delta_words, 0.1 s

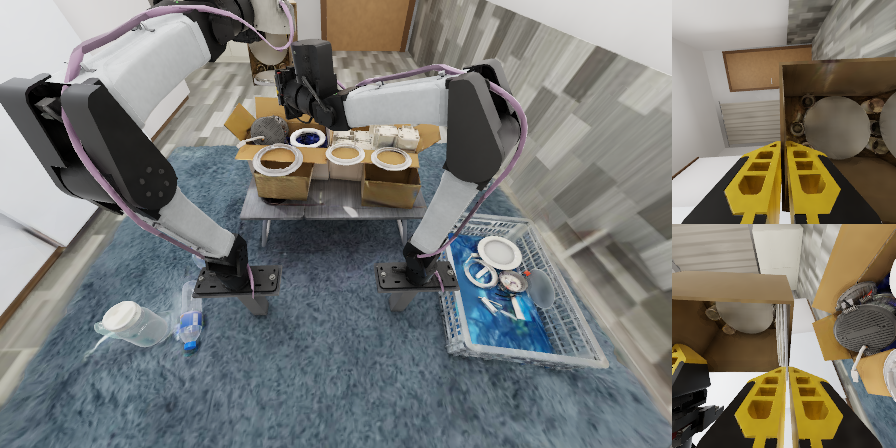R -136 234 616, -58 13 81, 3 99 -14, 2. L -165 93 671, 19 2 98, -4 100 -1, 3. Camera 799, 1 79 61, 100 -2 0

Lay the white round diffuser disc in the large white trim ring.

R right 5 up 2 near 11 tipaway 0 close 1 L up 11 near 1 tipaway 2 close 3
